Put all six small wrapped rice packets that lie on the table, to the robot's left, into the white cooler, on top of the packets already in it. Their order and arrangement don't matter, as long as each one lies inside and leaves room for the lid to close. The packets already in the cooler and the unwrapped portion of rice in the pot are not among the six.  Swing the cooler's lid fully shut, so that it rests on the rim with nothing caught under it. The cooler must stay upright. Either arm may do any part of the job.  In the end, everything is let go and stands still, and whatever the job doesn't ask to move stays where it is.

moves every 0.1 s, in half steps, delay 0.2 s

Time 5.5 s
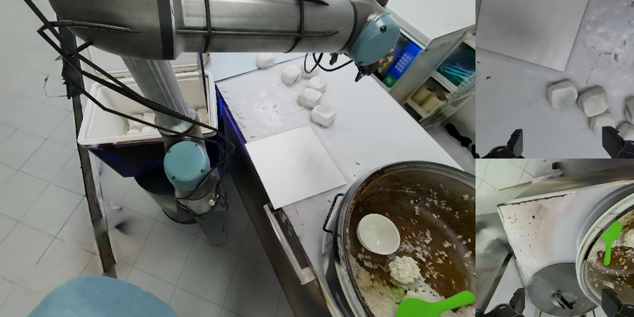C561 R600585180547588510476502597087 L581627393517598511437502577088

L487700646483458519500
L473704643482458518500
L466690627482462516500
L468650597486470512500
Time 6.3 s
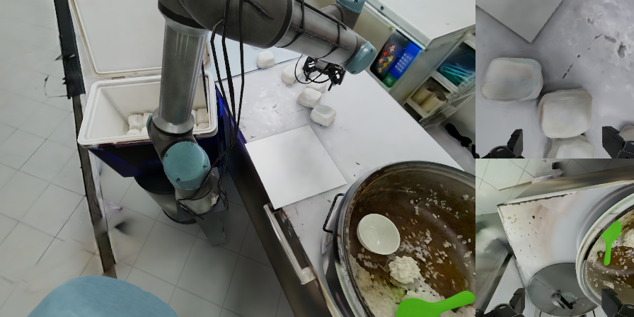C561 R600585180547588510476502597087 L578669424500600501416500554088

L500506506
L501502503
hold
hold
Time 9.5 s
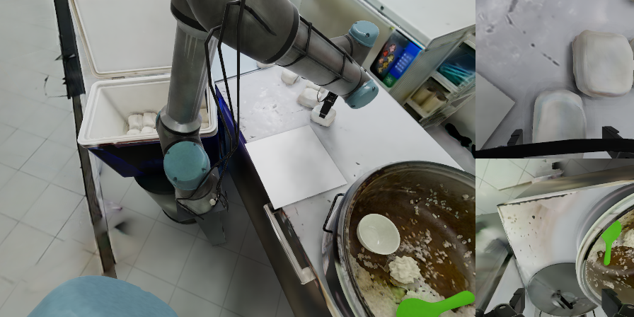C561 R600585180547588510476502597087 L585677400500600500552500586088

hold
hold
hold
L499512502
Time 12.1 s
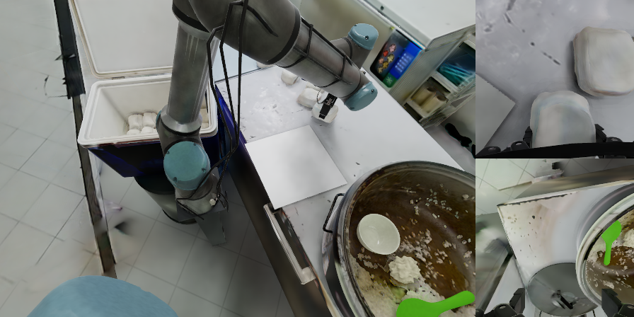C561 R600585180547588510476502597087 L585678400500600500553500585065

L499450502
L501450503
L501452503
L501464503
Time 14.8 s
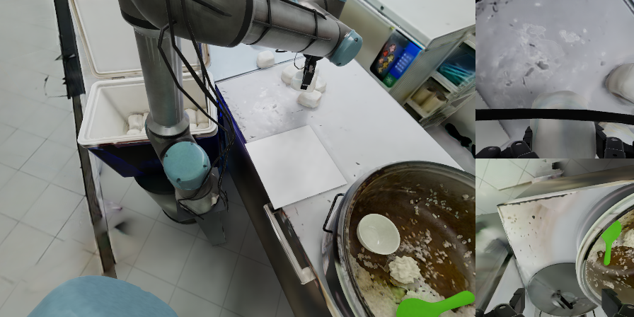C561 R600585180547588510476502597087 L559657419500600500519500598065

L219410571500404500490
L263424555500420500490
L214414536500402500490
L287436517500428500490
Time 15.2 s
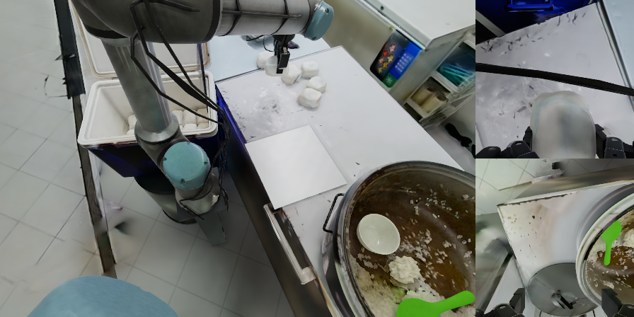C561 R600585180547588510476502597087 L532648430500600500487500599065

L241426498500410500490
L305444490500432500490
L257434465500412500490
L222426434500398500490
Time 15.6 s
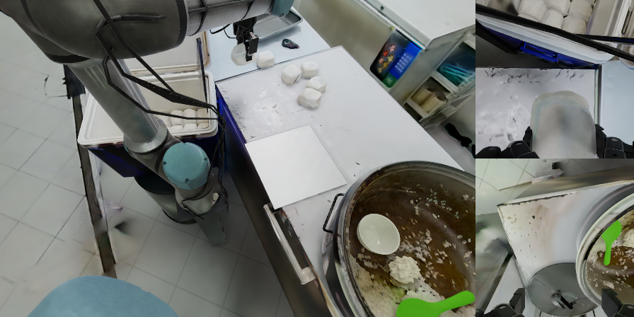C561 R600585180547588510476502597087 L502639433500600500453500588065

L270440438500414500490
L251436407502402501490
L252438379500396500490
L307452396500418500490
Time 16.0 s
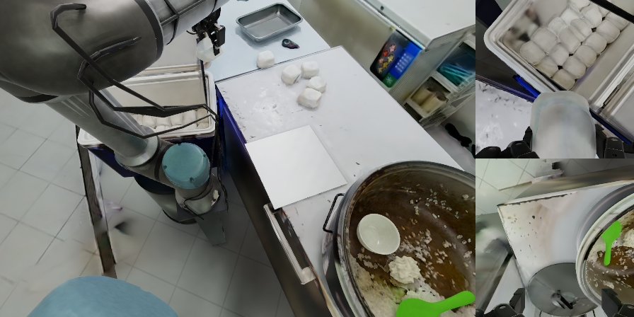C561 R600585180547588510476502597087 L472631428500600500424500565065

L308452374500412500490
L323454359500412500490
L333456345500410500490
L352462345500416500490
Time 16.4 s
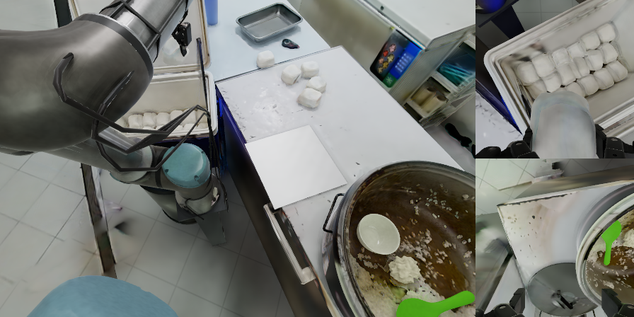C561 R600585180547588510476502597087 L446625415500600500405500531065

L382468362500428500490
L417478394500446500490
L450486429500464500490
L472492458500480500490
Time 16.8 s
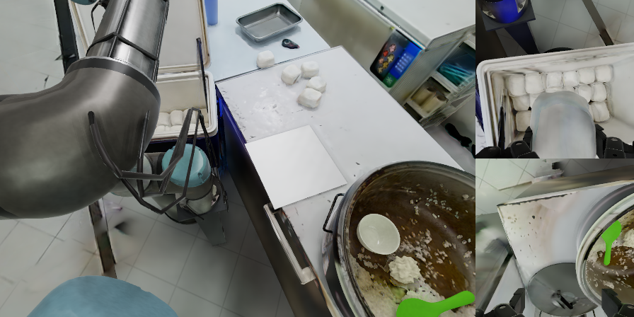C561 R600585180547588510476502597087 L427620398500600500400500497065

L486496477500490500490
L494496489
L496498494
L499498497
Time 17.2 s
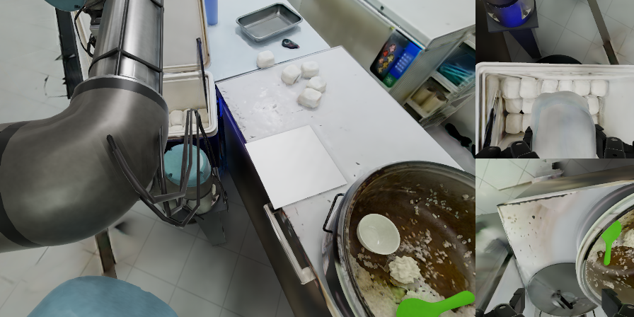C561 R600585180547588510476502597087 L423619391500600500401500486065

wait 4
L498504506
L489520517500496500490
L477546534500492500490
L461578551500486500490
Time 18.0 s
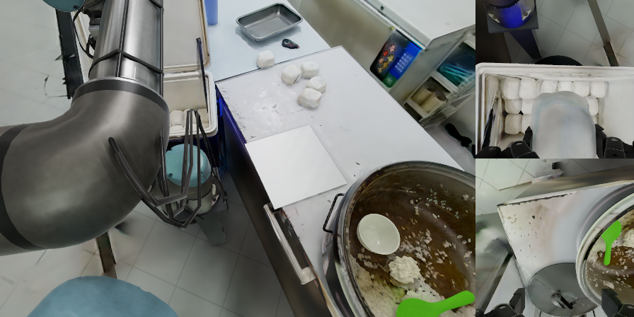C561 R600585180547588510476502597087 L422619390500600500401500485065

L445614564500480500490
L428648569500474500490
L413678568500468500490
L402704559500466500490
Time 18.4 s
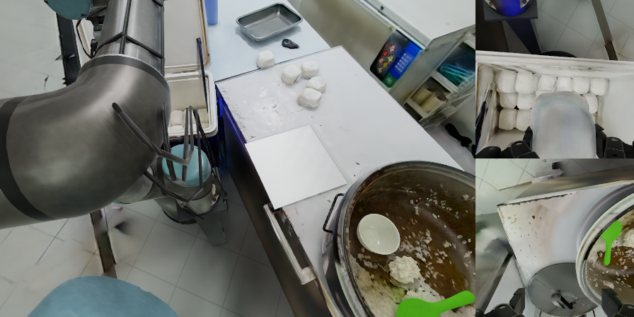C561 R600585180547588510476502597087 L418627396500600500402500480065

L394724540500462500490
L393738518500462500490
L418686505500470500490
L422686485500470500490
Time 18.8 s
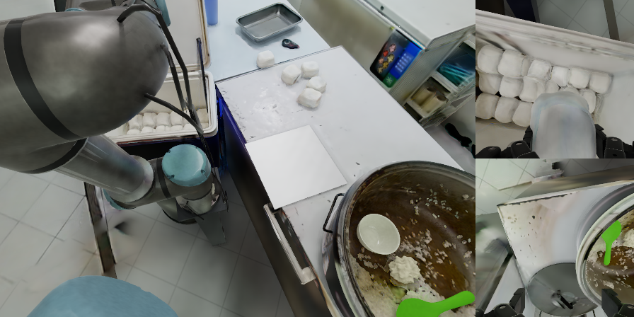C561 R600585180547588510476502597087 L407650404500600500406500466065

L427686467500470500490
L428694450500468500490
L434692435500466500490
L444680427500468500490
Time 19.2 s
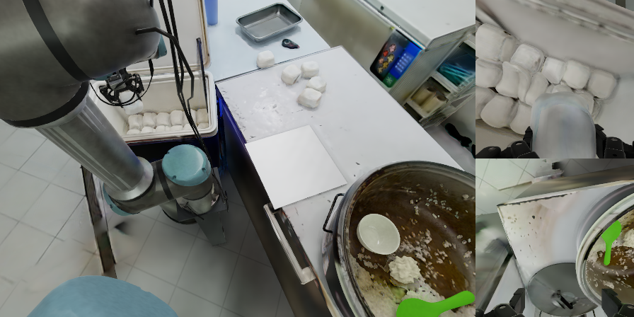C561 R600585180547588510476502597087 L397674403500600500411500454064

L456656425500472500490
L468626430500478500490
L479592446498484499490
L488558462498490499490
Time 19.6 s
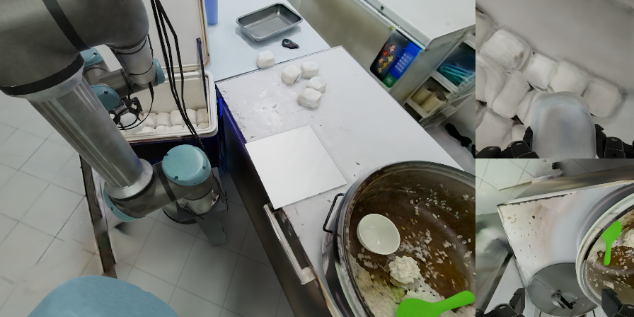C561 R600585180547588510476502597087 L389695396500600500418500443064

L494534478498494499490
L496518488
L499510493
L500506496
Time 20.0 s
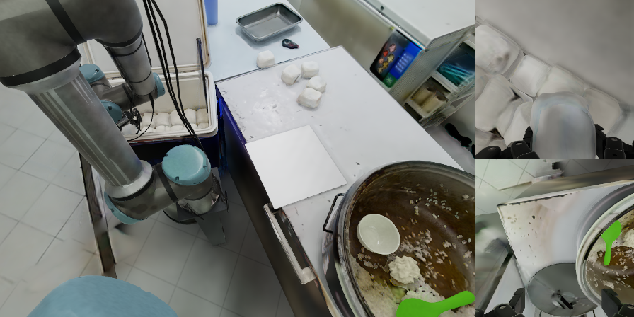C561 R600585180547588510476502597087 L387704391500600500421500439064

L502504496
hold
hold
hold
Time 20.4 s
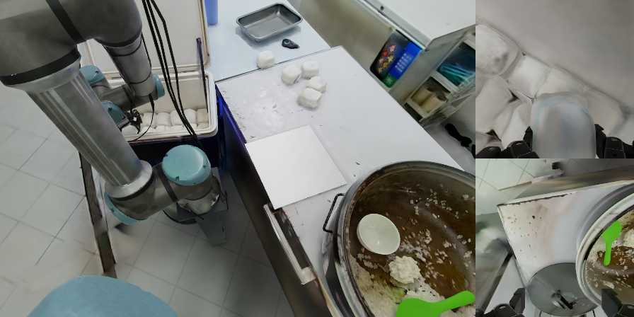C561 R600585180547588510476502597087 L387705390500600500421500438064

L500504500
L499508502
L499512502
L499514502
L500514500
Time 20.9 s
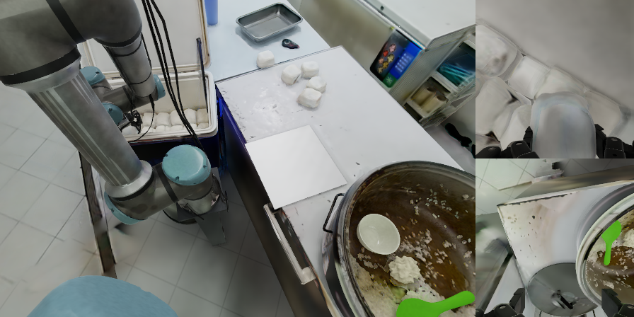C561 R600585180547588510476502597087 L387705390500600500422500438064

L500514500
L500512500
L499510502502500501524
L499510502502500501524
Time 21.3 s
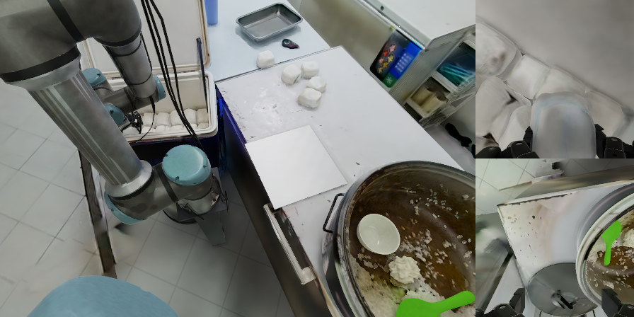C561 R600585180547588510476502597087 L387707390500600500422500438064

L499506502500500500524
L500504500500500500524
L500492500500500500524
L500480500500500500509
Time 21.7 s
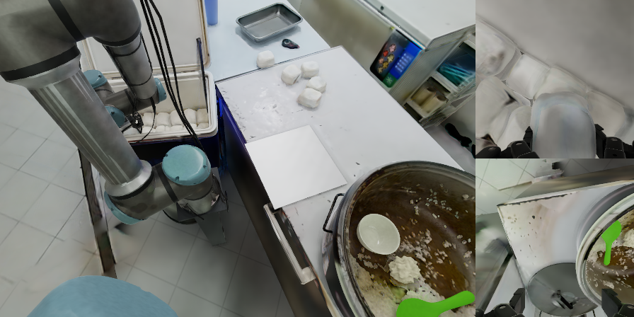C561 R600585180547588510476502597087 L387708390500600500422500438072

L500480500
L499482502
L499488502
L498492504
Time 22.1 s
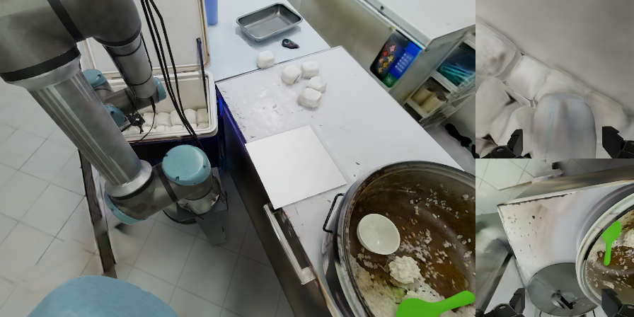C561 R600585180547588510476502597087 L387707390500600500422500438088

L498496504
L498496504
hold
hold
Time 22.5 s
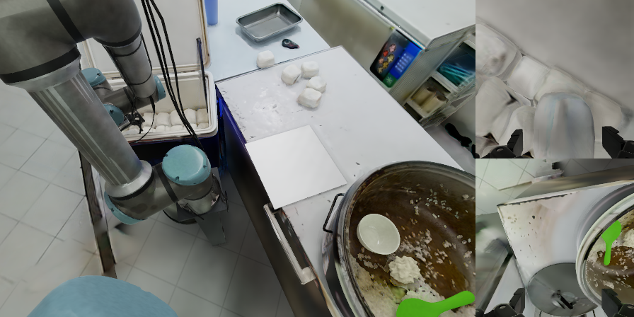C561 R600585180547588510476502597087 L387706390500600500422500438088

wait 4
L507494503
L522470514
L549438529
L578400541
L611364546
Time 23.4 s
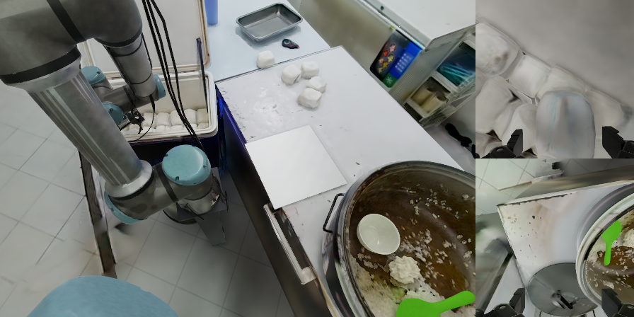C561 R600585180547588510476502597087 L388704391500600500422500438088

L639338541
L660320526
L672316505
L671324480
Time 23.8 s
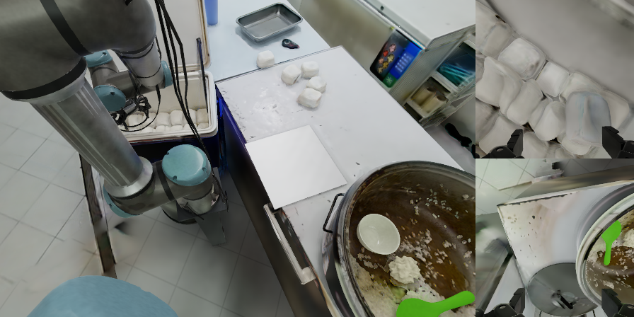C561 R600585180547588510476502597087 L400689396500600500422500438088

L660340459
L641364444
L614392439
L583424448
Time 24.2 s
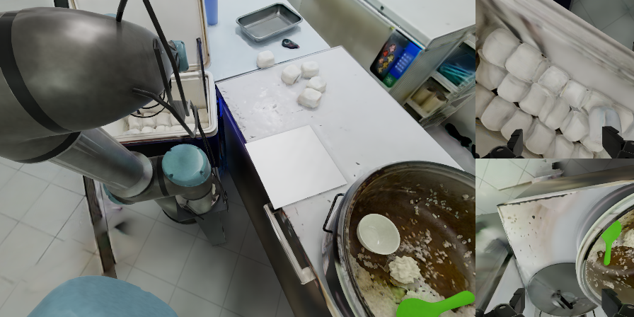C561 R600585180547588510476502597087 L420668396500600500422500438088

L551454461
L530476476
L514488486
L508496492
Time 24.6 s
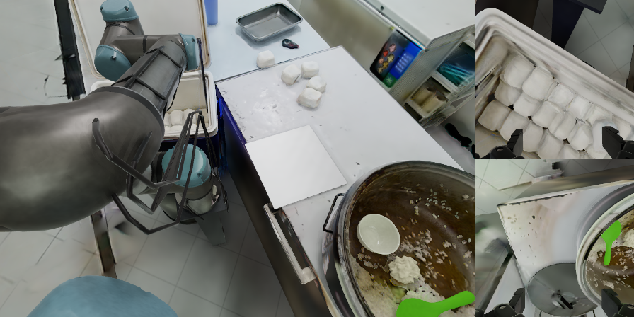C561 R600585180547588510476502597087 L431657390500600500422500438088

L504500495
hold
hold
hold
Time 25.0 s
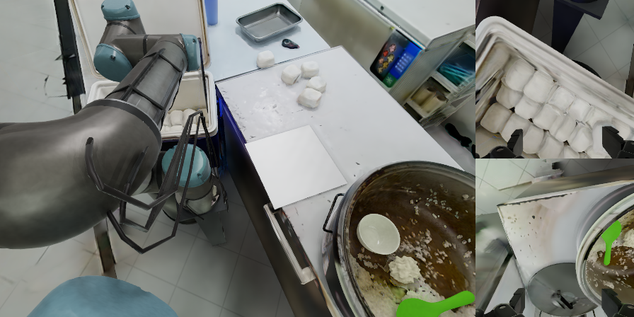C561 R600585180547588510476502597087 L433656389500600500422500438088

hold
L505496513500504500500
L522486546500516500500
L550474597500532500500
L592460658500554500500
L644456714500574500500
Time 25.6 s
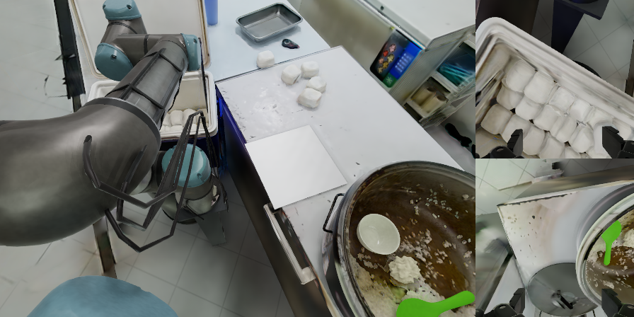C561 R600585180547588510476502597087 L434656390500600500420500440088

L628464681500564500500
L677470709502576501500
L639482654502558501500
L701492684502572501500
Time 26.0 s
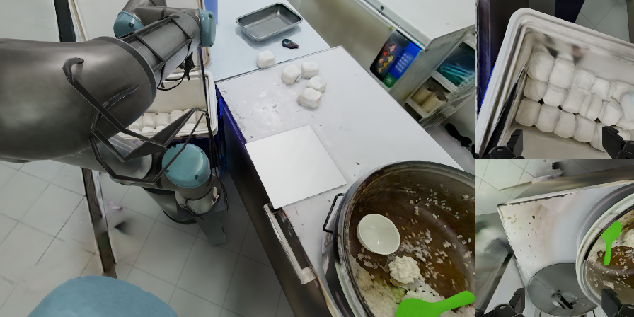C561 R600585180547588510476502597087 L447651411500600499408500462088

L659496638500556500500
L729510667500574500500
L681510626500556500500
L756528644501574498500
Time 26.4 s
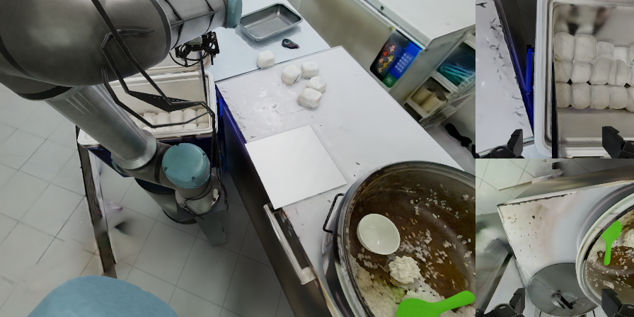C561 R600585180547588510476502597087 L467649431500600500401500488088

L703526605501556498500
L770546611501572498500
L712538580500556500500
L770558576500568500500
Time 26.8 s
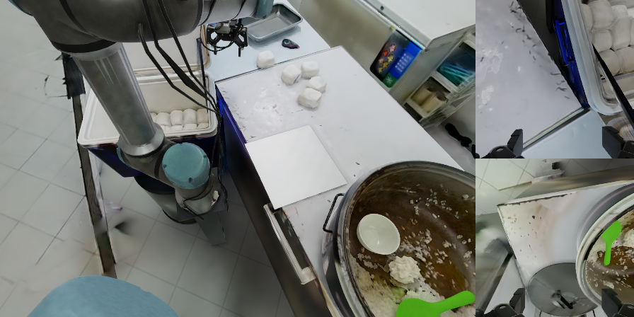C561 R600585180547588510476502597087 L493652447500600500401500515088

L708546552500552500500
L750564544500560500500
L765574529501562498500
L713562520503550499500
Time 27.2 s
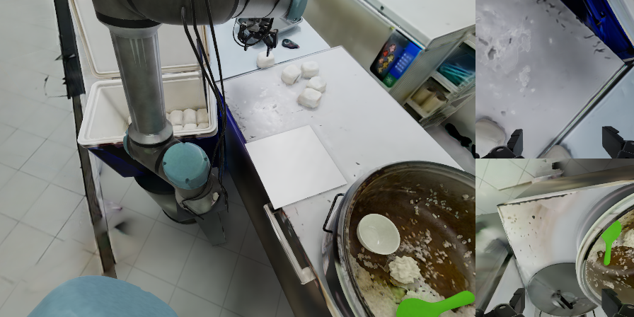C561 R600585180547588510476502597087 L522657457500600499408500540088

L703562507503546499500
L656550500500536500500
L608536500500526500500
L567522500500516500500
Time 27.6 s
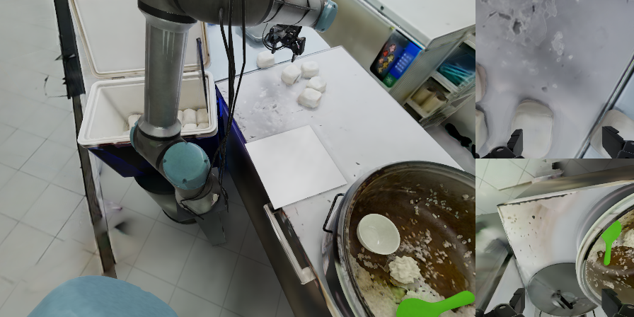C561 R600585180547588510476502597087 L549665459500600500419500559088

L537512500500508500500
L517506501
L508502501
L504502502
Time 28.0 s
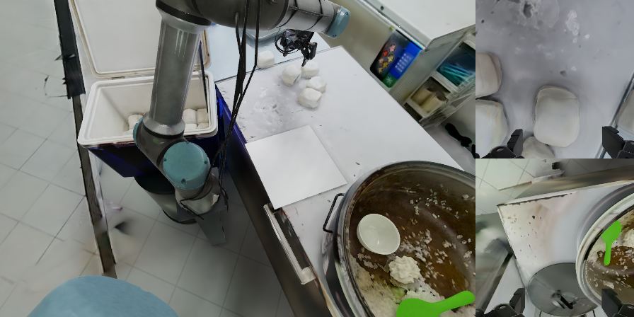C561 R600585180547588510476502597087 L559669459500600500424500565088

hold
hold
hold
hold
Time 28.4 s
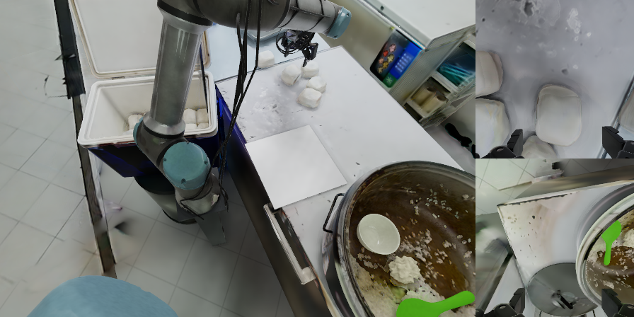C561 R600585180547588510476502597087 L560669459500600500425500566088

hold
L498518499500506500500
L493552495500518500500
L490570492500524500500
L490564492500522500500
L492546492500516500500
L495528496500510500500
L497514497
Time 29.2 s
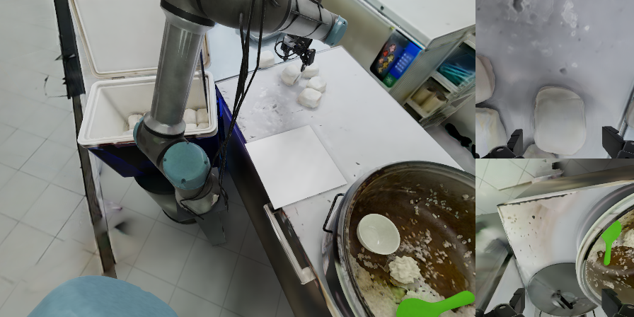C561 R600585180547588510476502597087 L560675458500600500430500572088

L497508497
L498504499
hold
hold
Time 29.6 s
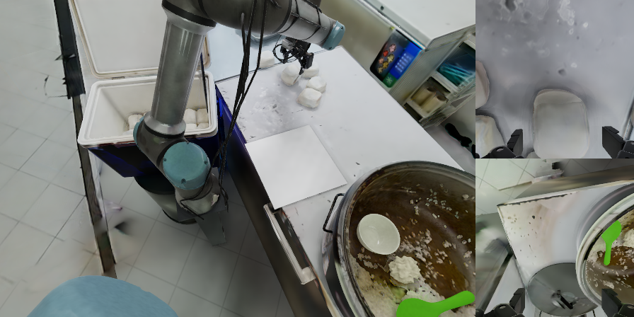C561 R600585180547588510476502597087 L559678458500600500433500574088

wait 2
L500510500
L500522500
L500532500
L500542500
L500546500
